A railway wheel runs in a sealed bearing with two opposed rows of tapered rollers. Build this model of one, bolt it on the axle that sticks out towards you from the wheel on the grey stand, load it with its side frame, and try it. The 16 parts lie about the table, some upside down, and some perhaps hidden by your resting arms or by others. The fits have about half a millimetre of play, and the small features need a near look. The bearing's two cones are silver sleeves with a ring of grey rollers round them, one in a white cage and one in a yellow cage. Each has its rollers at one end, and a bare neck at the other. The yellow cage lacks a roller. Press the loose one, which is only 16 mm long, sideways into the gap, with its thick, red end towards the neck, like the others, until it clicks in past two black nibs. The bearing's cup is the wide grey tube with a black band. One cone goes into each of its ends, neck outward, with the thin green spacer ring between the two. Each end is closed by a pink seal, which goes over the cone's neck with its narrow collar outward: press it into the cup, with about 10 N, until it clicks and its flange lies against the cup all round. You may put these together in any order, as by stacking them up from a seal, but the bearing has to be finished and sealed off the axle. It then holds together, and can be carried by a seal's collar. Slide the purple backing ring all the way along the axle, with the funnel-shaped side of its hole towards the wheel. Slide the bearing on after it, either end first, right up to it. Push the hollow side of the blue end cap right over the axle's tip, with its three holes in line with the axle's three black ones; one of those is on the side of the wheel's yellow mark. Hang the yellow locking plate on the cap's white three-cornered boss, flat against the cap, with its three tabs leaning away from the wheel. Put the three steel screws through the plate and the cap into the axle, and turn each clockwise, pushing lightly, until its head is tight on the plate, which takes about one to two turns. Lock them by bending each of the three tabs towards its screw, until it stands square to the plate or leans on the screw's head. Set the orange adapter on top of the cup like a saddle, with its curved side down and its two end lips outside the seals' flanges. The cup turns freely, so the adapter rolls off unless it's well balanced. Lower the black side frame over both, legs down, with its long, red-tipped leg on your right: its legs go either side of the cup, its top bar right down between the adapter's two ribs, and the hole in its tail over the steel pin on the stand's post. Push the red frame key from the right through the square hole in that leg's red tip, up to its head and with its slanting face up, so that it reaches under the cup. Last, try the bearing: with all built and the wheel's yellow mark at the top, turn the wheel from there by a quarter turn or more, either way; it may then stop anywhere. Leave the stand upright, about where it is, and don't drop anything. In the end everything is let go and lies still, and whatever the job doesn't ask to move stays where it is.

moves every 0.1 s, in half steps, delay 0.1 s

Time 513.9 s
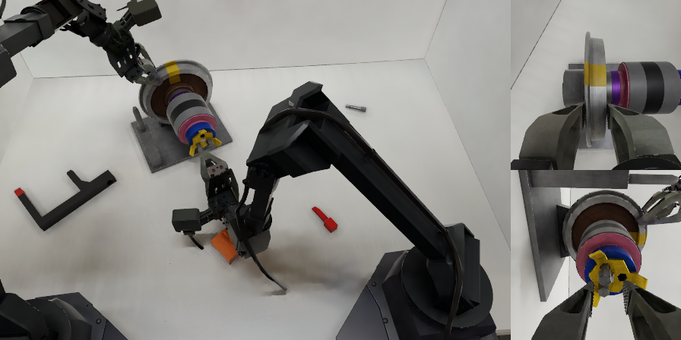C556 R474653362453500588499400500024 L447636402545587520456502590023

L498504502
R500500502503500496508 L498504502
R500502502505500491508 L497502504
R497506506509500483505 L497502504
R495508509513500478500 L497502504
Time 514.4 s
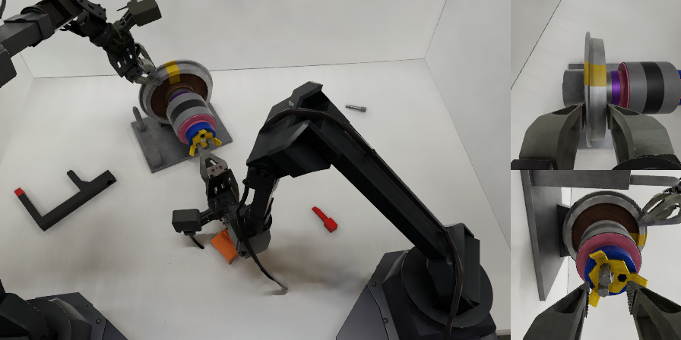C556 R474653362453500588496400498031 L447636402545587520456502590023

R492504515510500485500 L497502504
R491500519505502493500 L500504502
R489498521
R491498517 L497502504
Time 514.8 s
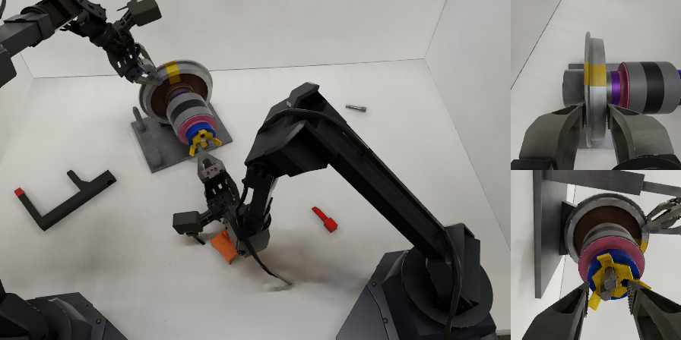C556 R473654363452501588487401494032 L447636402545587520456502590023

R493498517 L497502504
R492496515 L498502502
R494498513 L498504502
R497498510 L498502502
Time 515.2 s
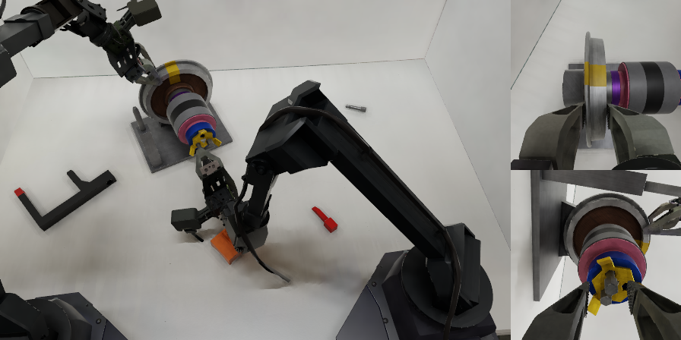C556 R472654365453501588487401494032 L447636402545587520456502590023

R497498508 L497502504
R497498510 L497502504
R497498508 L498502502
R497500506 L497504504
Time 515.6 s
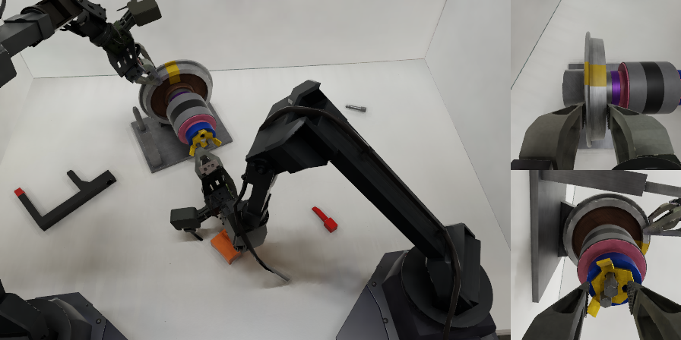C556 R471654365453501588487401494032 L447636402545587520456502590023

R499498504 L498502502
hold
L499502504
hold
L498502502
L498504502
L498504502
L497502504
L497502504
R500500500502500500468 L498502502
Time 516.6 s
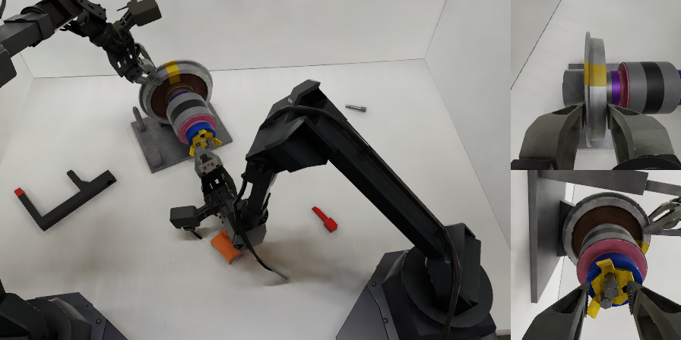C556 R471654366453500588487401493032 L447636402545587520456502590023

R500498500502500500468 L498504502
R500500502500500500483 L497502504
R500502500500500500489 L497502504
R500502500500500500489 L498502502
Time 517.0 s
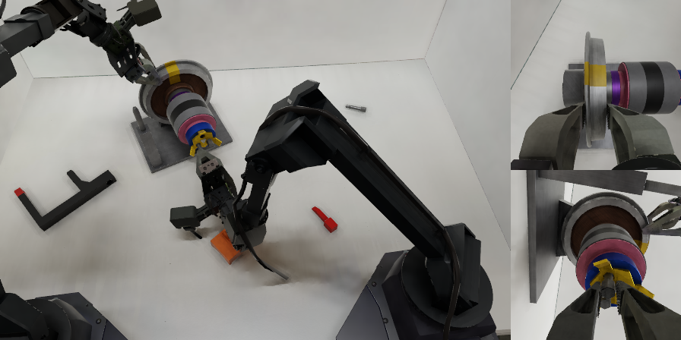C556 R471654366453500588487401493012 L447636402545587520456502590023

R498500500500500500489 L498502502
R498498500 L498504502
R500494500 L497504504
R500494500
R500494500 L497502504
R500496500 L498502502
R500494500 L497502504
R497494504 L497502504
R497496510 L498504502
R493496509 L498502502
R494496515 L497502504
R492496513 L497502504
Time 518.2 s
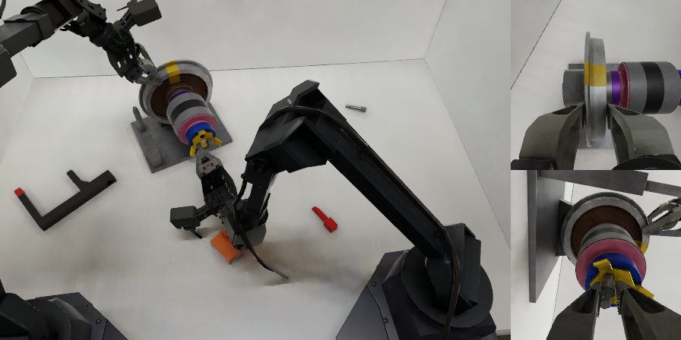C556 R471654366453500588486401492012 L447636402545587520456502590023

R494496515 L497502504
R494496513 L497502504
R494496513
R494494513
R494496513
R494496513
R494494513 L498504502
R494496513
R494494513
R494496513
R494496513
R494496513
R497496510
R497496506
R499496508477498543490 L498504502
R497494506456498586490
R497496506443496609490
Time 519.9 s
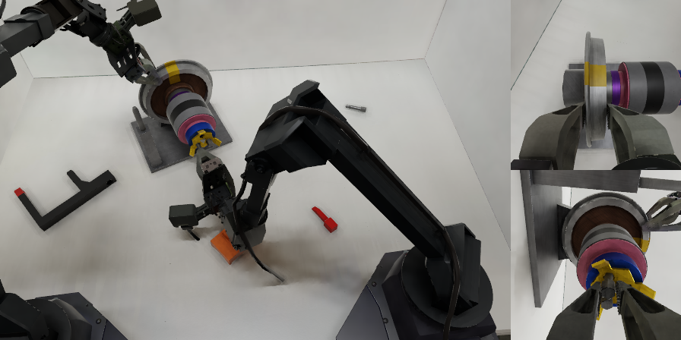C556 R471654366453499588502400500012 L447636402544587521455502590023

R499496508440496612490
R499496508440496612490
R499496508441496610490
R501500506441496610490
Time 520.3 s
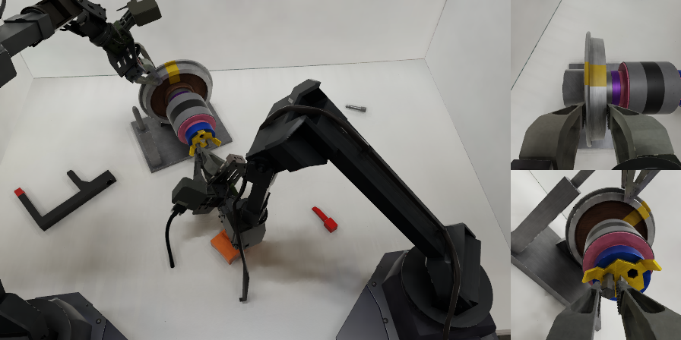C556 R471653366453498588572441537012 L447636402544587521455502590023

R501500506441496610490
R503502505441496608490
R503502505441496608490
R501502508461498567490
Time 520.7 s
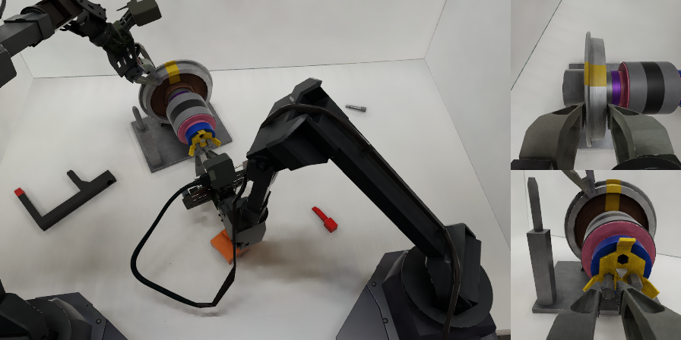C556 R471653366453498588588509547012 L447636402544587521455502590023

R498500510484500526490
R499502508475498547490
R499502508455496584490 L498504502
R499502508444496605490
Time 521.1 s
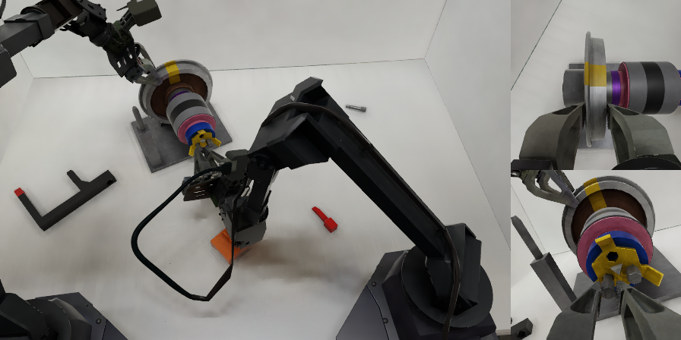C556 R471653367454498589572557539012 L447636402544587521455502590023

R499502506443496607490
R500502502441496606490
R500504502443496607490
R498504500443496607490
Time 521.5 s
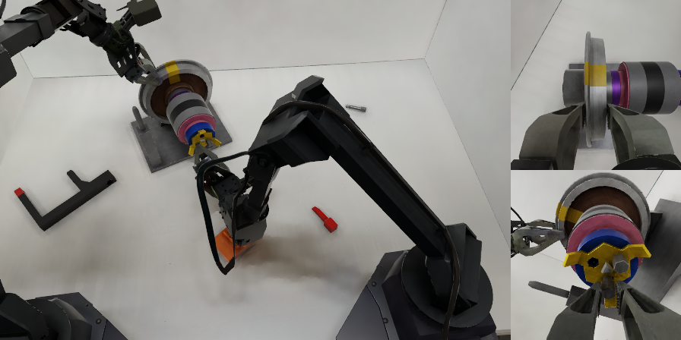C556 R470653368454499589511599507012 L447636402544587521455502590023

R500504500443496607490
R498504500443496607490
R498504498443496607490
R498504498466498564490
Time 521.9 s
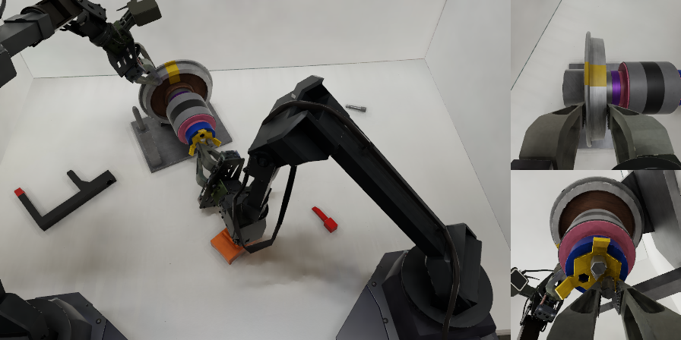C556 R470653368454500589443577471012 L447636402544587521455502590023

R498506498487498522490
R498504498
hold
R498504498
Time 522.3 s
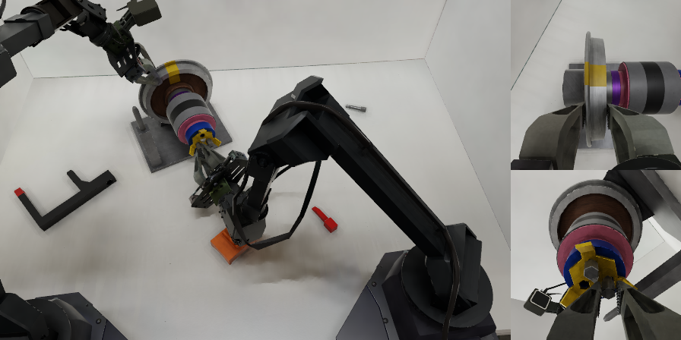C556 R470653368454500589436569467012 L447636402544587521455502590023

R498504498
R498504498
R498502498
R498502498
R500504498
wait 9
R500500500
R500498500500500500514
R500498500500500500508
R502498500500500500505
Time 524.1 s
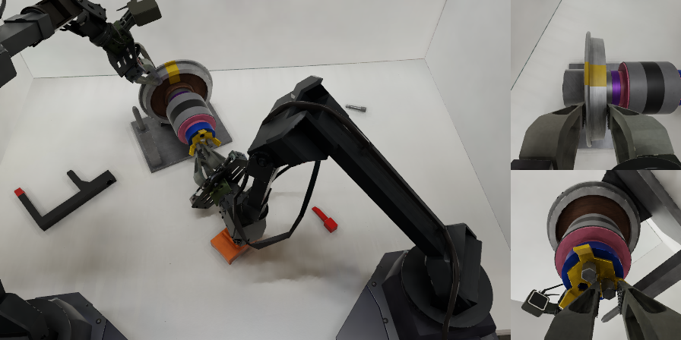C556 R470654368454501589437569466017 L447636402544587521455502590023

R502494500
R502494500
R502494500
R500496500
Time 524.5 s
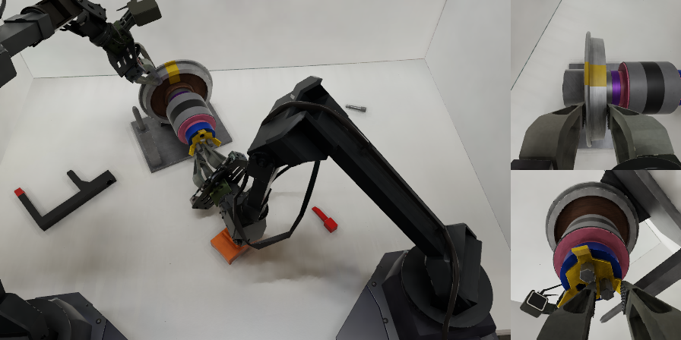C556 R470654368453501588437570466020 L447636402544587521455502590023

R503496494
R508496489
R508496487
R506494487
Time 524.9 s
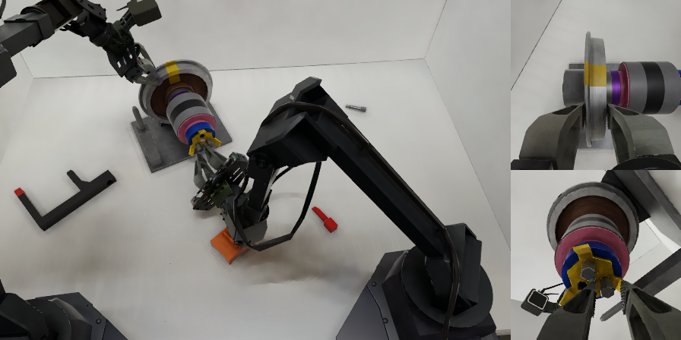C556 R471654367453501588437570466020 L447636402544587521455502590023

R506494485
R505492491
R503492494522502465500
R502492500541504427500
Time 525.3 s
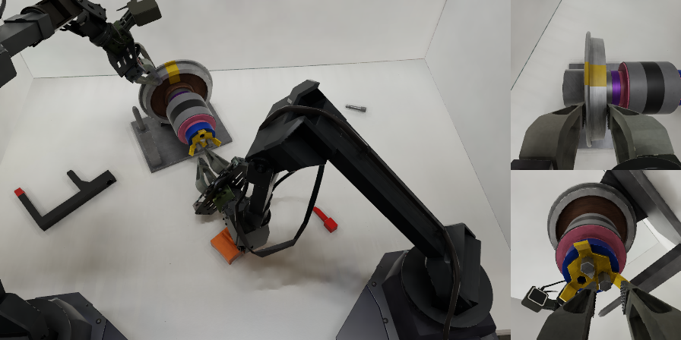C556 R472654365453501588440574468020 L447636402544587521455502590023

R500492500551504407500
R500494500554504401500
R500496500554504399500
R500494500552504401500
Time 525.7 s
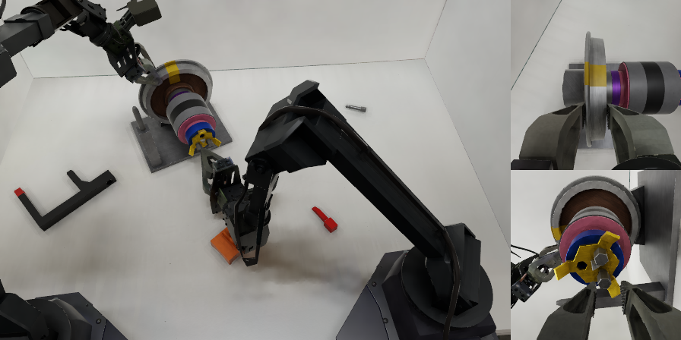C556 R472654365454500589495600497020 L447636402544587521455502590023

R500494500552502401500
R500494500552502401500
R500490502554502401500
R498490502554502401500
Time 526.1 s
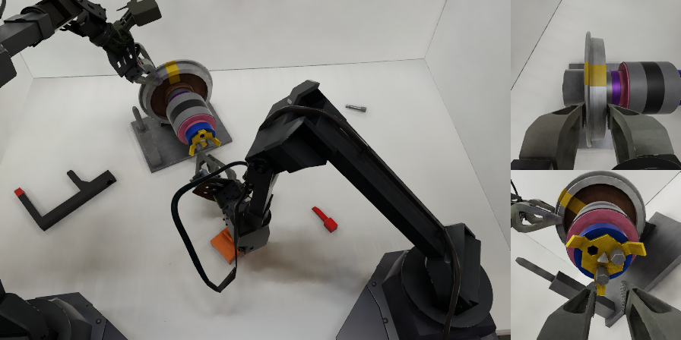C556 R472655364454500589557576530020 L447636402544587521455502590023

R500488502554504401500
R500490502553504403500
R498490502553502403500
R498490500551502403500
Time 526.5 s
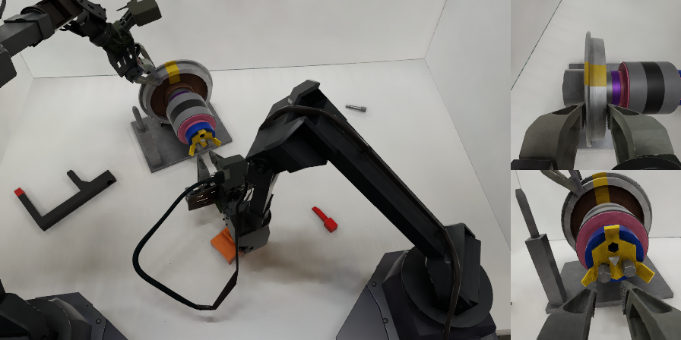C556 R473655365453500588588509546020 L447636402544587521455502590023

R498490500551502403500
R498490502553504403500 L498504502
R498488502553504405500
R498490500553502405500
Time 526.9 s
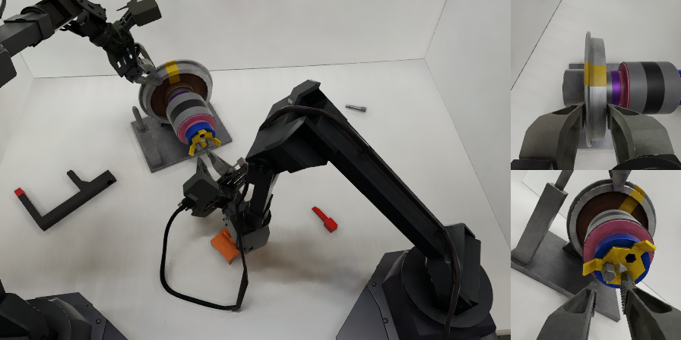C556 R473655365453500588563430534020 L447636402544587521455502590023

R496490501551502405500
R496490501551502405500
R496492499551502405500
R496492499551502405500
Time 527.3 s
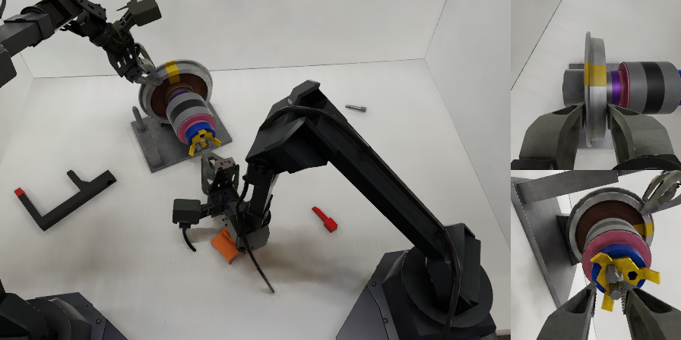C556 R473654365453501588511401507020 L447636402544587521455502590023

R496492499531502444500
R496492501511502481500
R498492502
R496492501
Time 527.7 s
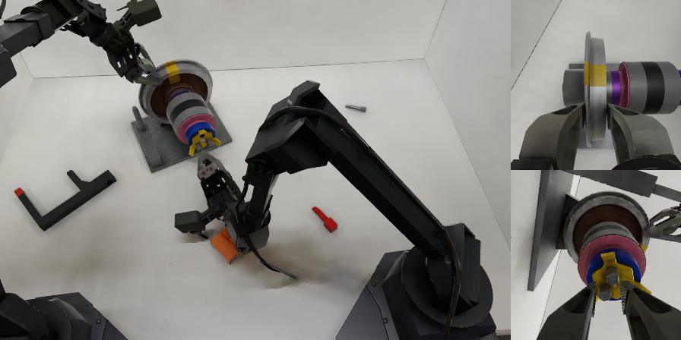C556 R473654364453501588476404488020 L447636402544587521455502590023

R496492501
R496492501
R496490501
R498492502
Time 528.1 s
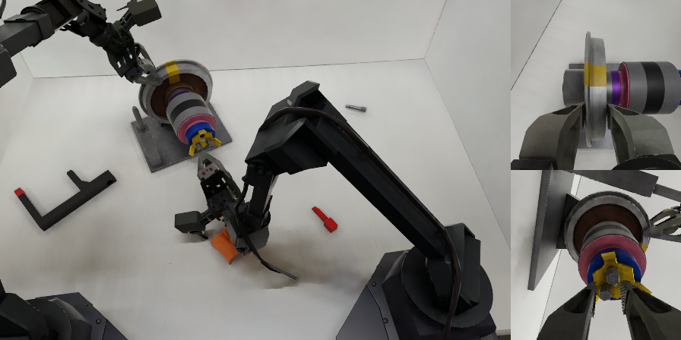C556 R473654364453501588476404488020 L447636402544587521456502590023

R497492504
R496496501
R498498502
hold
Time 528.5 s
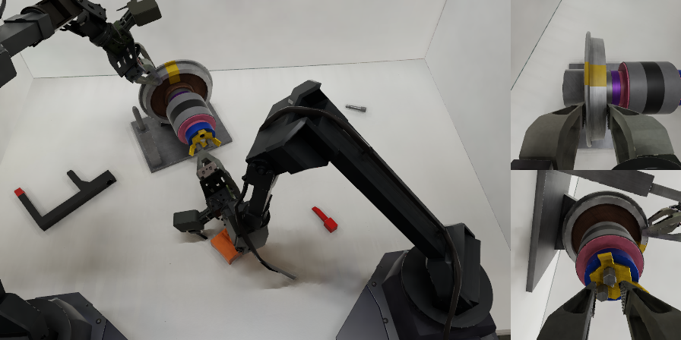C556 R473653364453501588478403489020 L447636402544587521456502590023

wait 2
R499498504505500497500
R497500504507500491500
R495500507508500487500
R494502511508500487500
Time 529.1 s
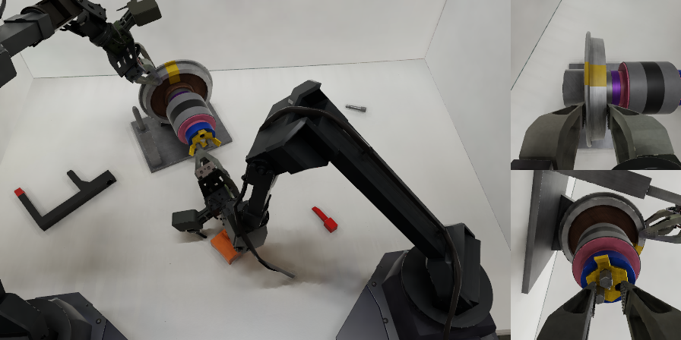C556 R472653365453499588476404486020 L447636402544587521456502590023

R496504516505500491500
R499508518503502492500
R500510516
R502510514
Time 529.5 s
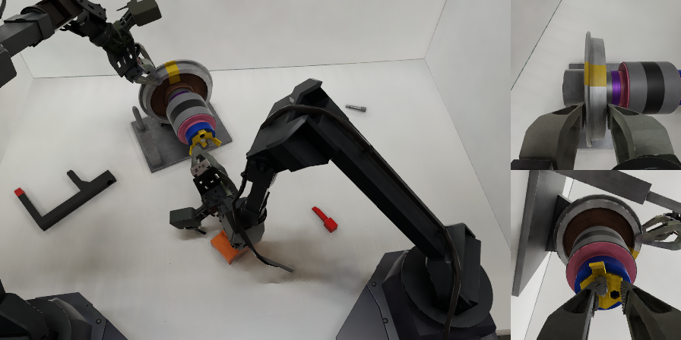C556 R470652366452498588473405483020 L447636402544587521456502590023

R500510516
R500510516
R502510516
R502510516
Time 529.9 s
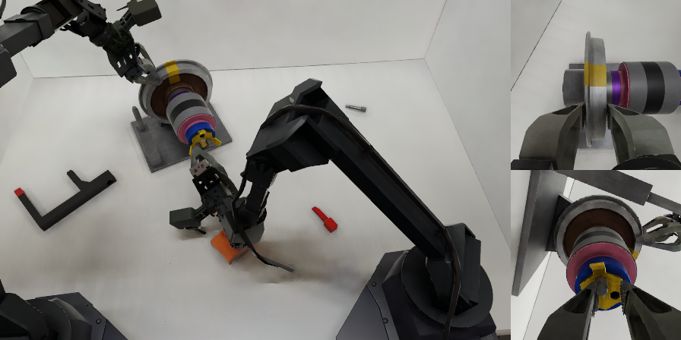C556 R470652366452498588472405483019 L447636402544587521456501590023

R502508514
R502510514
R504510517
R502508514
R502510514
R504510515
R504510515
R502510514
R502510514
R502510514
R505510509
R508510503
R510510502
R513510496
R515510492
R515512492
R511514492
R509514491
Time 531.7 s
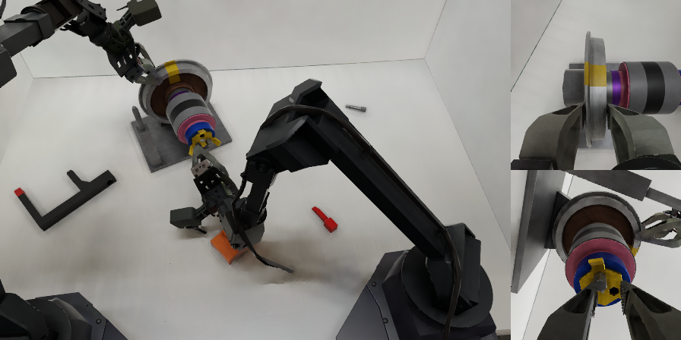C556 R471651366453497588473405483019 L447636402544587521456501590023

R507514491
R509516495
R507512495
R507512497
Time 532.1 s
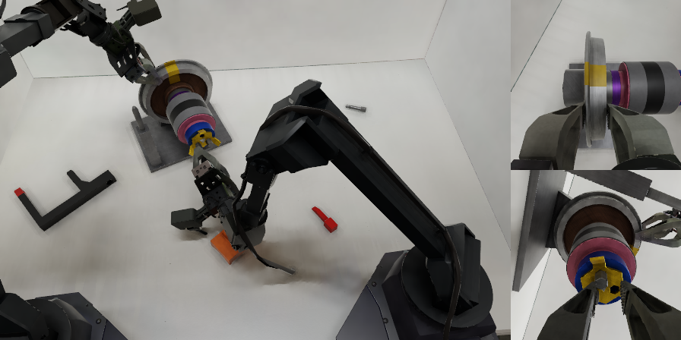C556 R471652365453498588472405483019 L447636402544587521456501590023

R502508498
R500506498
hold
hold
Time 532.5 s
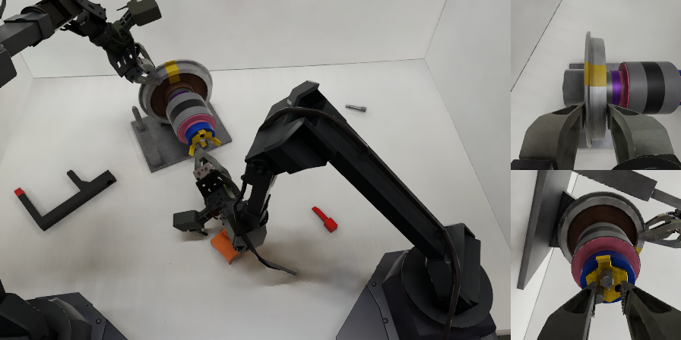C556 R472653365453499588471406483019 L447636402544587521456501590023

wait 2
R499502504498500502500
R499502508495500503500
R496502514495500505500
R493498517
R493496521
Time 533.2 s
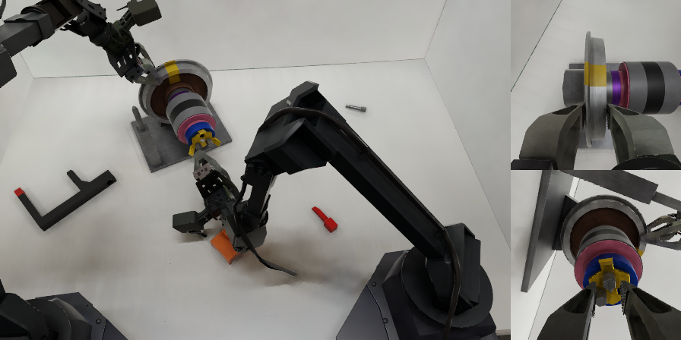C556 R471654365452500588472405485019 L447636402544587521456501590023

R493496521
R491496521
R493496517
R494494511
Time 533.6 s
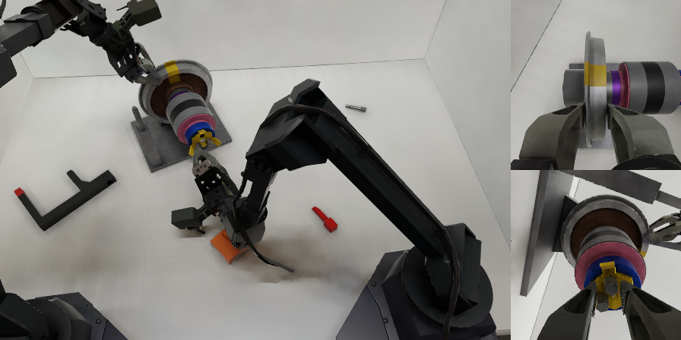C556 R470654367452501588473405486019 L447636402544587521456501590023

R497494510
R497494510
R497494510
R497494508
R499496508
R497496506
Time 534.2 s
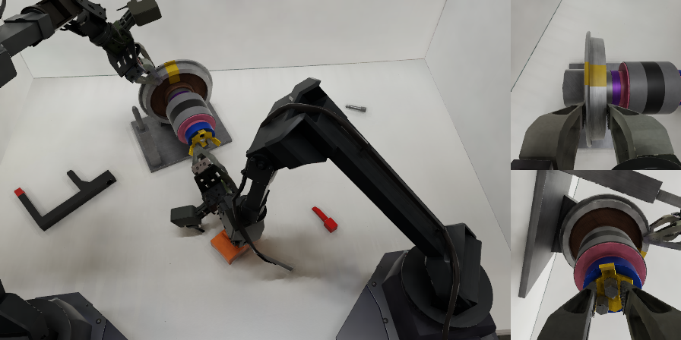C556 R470654368453500588473405486019 L447636402544587521456501590023

hold
hold
hold
hold
R500498500500500500481
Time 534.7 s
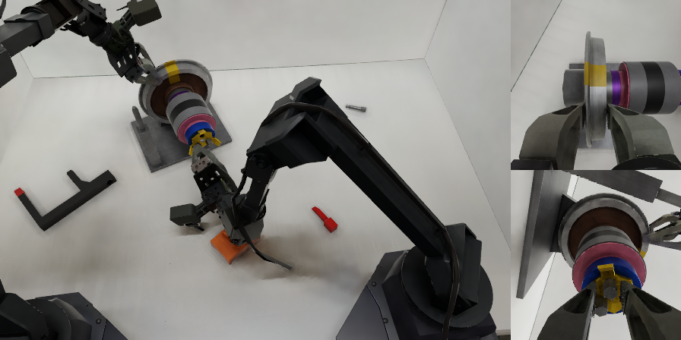C556 R470653368453500588473405486019 L447636402544587521456501590023

R500498498500500500481
R500500500500500500489
R500502500498500500489
R500502500498500500489
hold
R500502502
R498502500480500537490
R500502502460498577490
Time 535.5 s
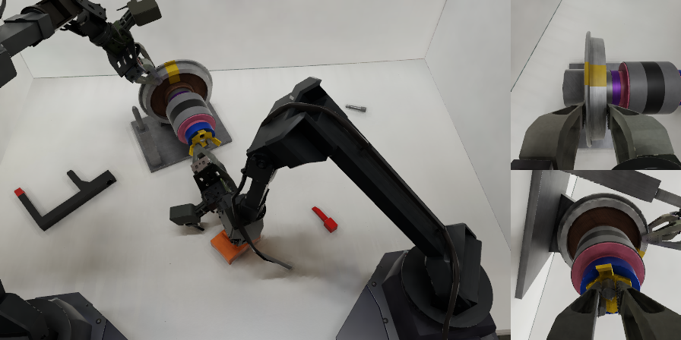C556 R470653368453499588477404487012 L447636402544587521456501590023

R500502502446498599490
R500502500446496603490
R500500502466498566490
R500502500486498526490
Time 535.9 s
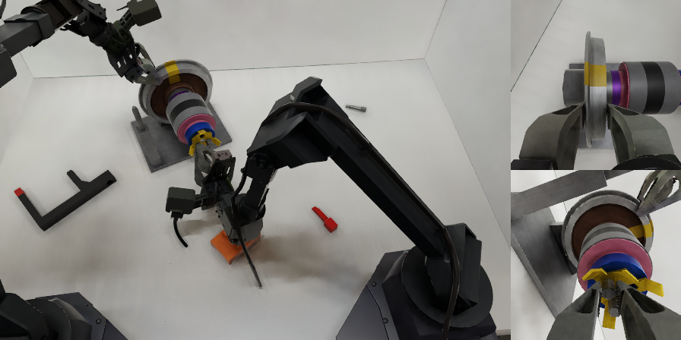C556 R470653369453499588533407516012 L447636402544587521456501590023

R502502500495500505490
hold
hold
R500502500480498537490
R500502500461496573490
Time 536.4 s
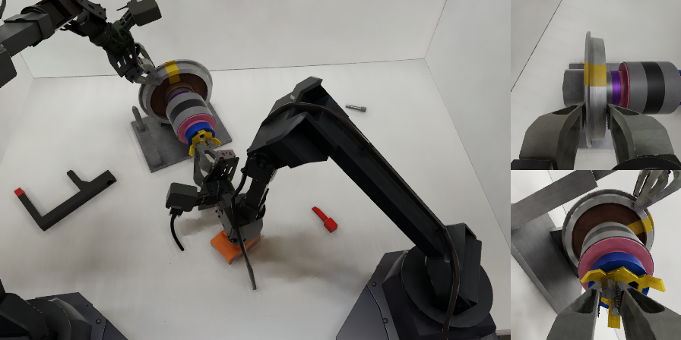C556 R470653369453499588542412521012 L447636402544587521456501590023

R502504500452496590490
R500502500451496594490
R500502500469498558490
R500502500487498522490
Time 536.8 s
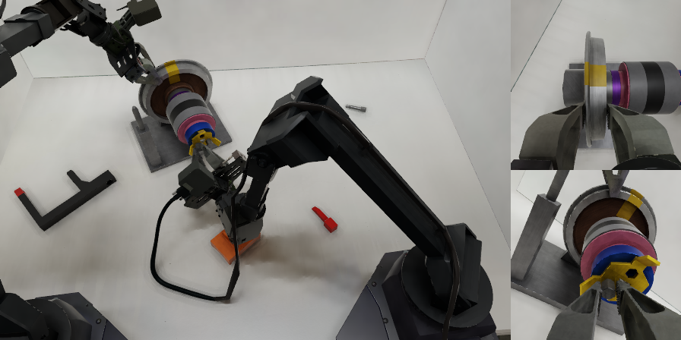C556 R470653369454498589581457541012 L447636402544587521456501590023

R502504500
R500504498
R500504498
R500504498
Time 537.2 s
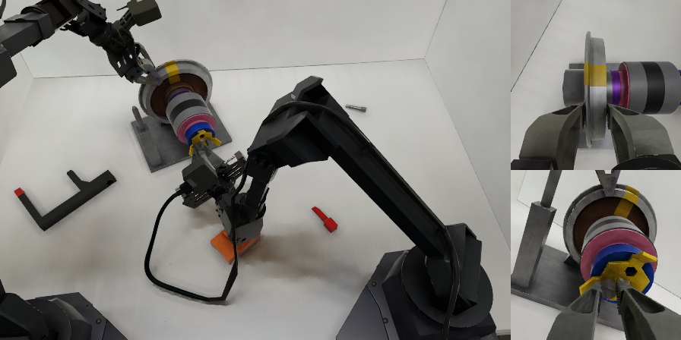C556 R470653369454498589581459542012 L447636402544587521456501590023

R500504498
R500504498
R502504500
hold
R500504498
R500504498
R500504498
R500504498
R500504498
hold
R500504498
R500504498480498535490
R502504500461496571490
R500504498452496590490
R502504498452496592490
R500502498469496556490
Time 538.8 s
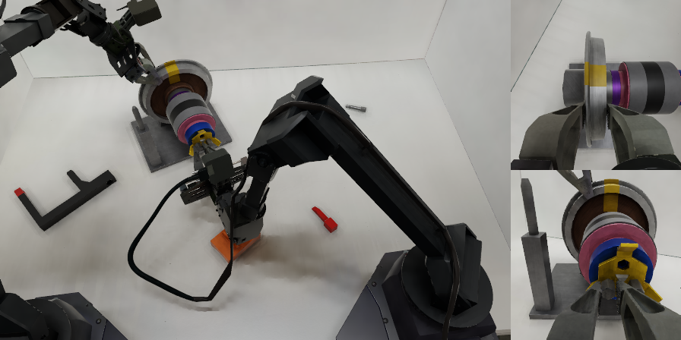C556 R470653369454498589588509546012 L447636402544587521456501590023

R500504498489498521490
R500504498
R501504496
R501504496
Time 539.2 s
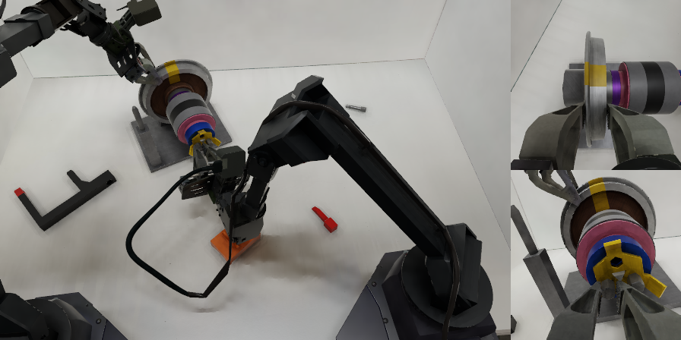C556 R470653369454498589585528544012 L447636402544587521456501590023

R501504496
hold
R500504498
hold
R502504498
hold
R500504498
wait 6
R502502500480498535490
R500502498463496571490
R500502500452496588490
R500502500452496592490
R500500500469498556490
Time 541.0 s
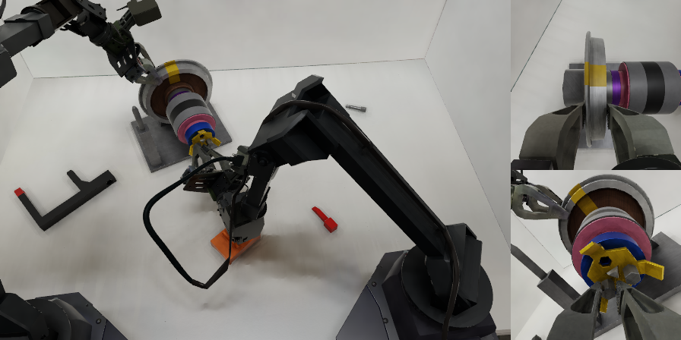C556 R470653369454498589556577530012 L447636402544587521456501590023

R500502500489500521490
hold
hold
hold
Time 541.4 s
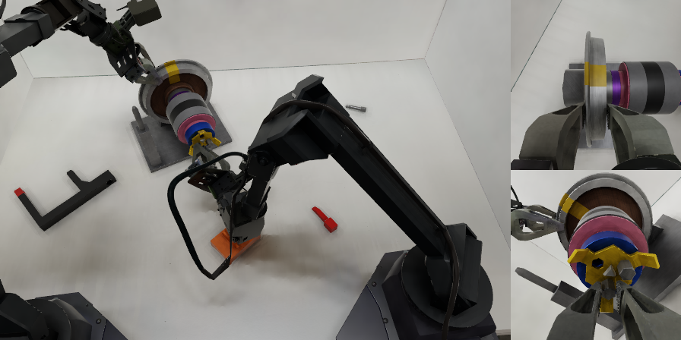C556 R470653369454498589548584526012 L447636402544587521456501590023

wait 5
R500502498481498533490
R498500498463496569490
R500502498452496590490
R500500500451498594490
R498500500471498556490
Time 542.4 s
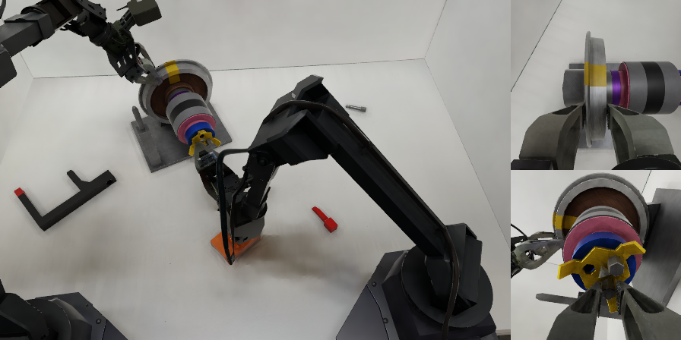C556 R470653369454499589507600505012 L447636402544587521456501590023

R498500498488498523490
hold
hold
hold
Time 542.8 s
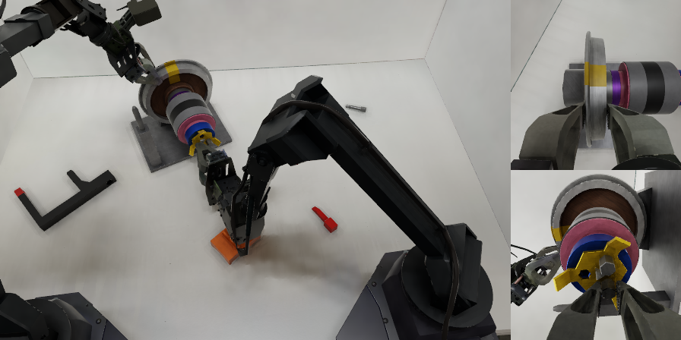C556 R470653369454499589490599496012 L447636402544587521456501590023

R498500500482498536490
R498498500463498569490
R498500498455496586490
R500500500452498590490
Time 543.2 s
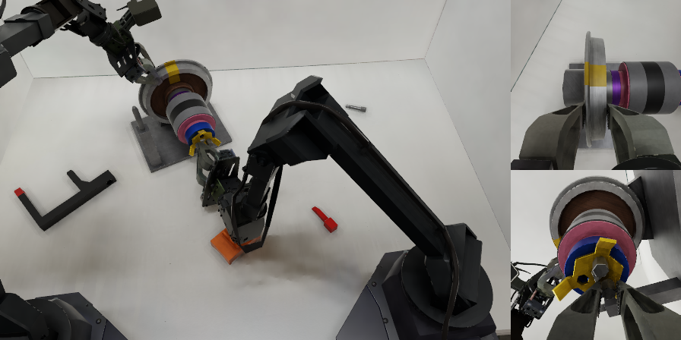C556 R470653369454499589462591481012 L447636402544587521456501590023

R498500498471498556490
R498500498488500523490
hold
hold
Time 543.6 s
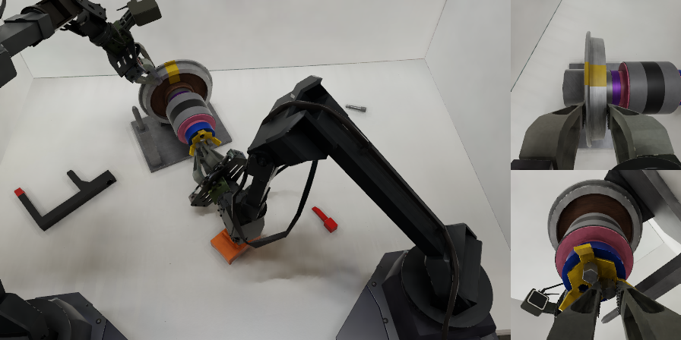C556 R470653369454500589437570468012 L447636402544587521456501590023

hold
R500502500
R502502498
R502502500500500500514
R500500500500500500509
R500498500500500502505
R500490500
